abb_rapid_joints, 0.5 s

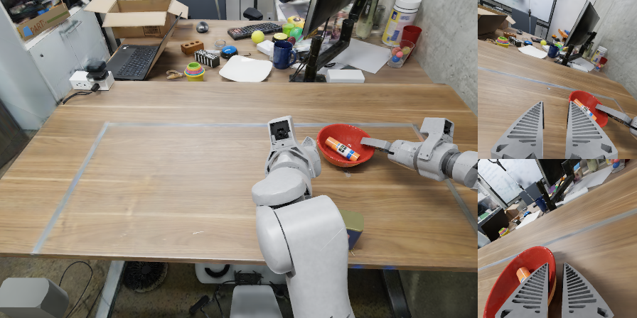R joints -27 -17 -12 -82 59 -43 -13, 762 -117 42, 79 35 -51, 7 -86 -50, 25. L joints 45 -24 -1 -133 23 79 -22, 638 126 155, 85 -21 -48, -4 -94 33, 47. Camera 145 244 632, 68 2 -73, 2 -100 -1
T_ROB_R: MoveAbsJ [-26.6,-17.4,-12.4,-81.9,58.8,-42.7,-13.4], vmax, fine, tool0;
T_ROB_R: g_MoveTo 25.2;
T_ROB_L: MoveAbsJ [44.6,-23.6,-0.9,-133.3,23.1,78.8,-21.5], vmax, fine, tool0;
T_ROB_L: g_MoveTo 46.5;

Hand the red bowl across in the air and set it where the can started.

T_ROB_R: MoveAbsJ [-26.7,-17.2,-12.9,-82.2,58.1,-41.9,-13.5], vmax, fine, tool0;
T_ROB_R: g_MoveTo 0.0;
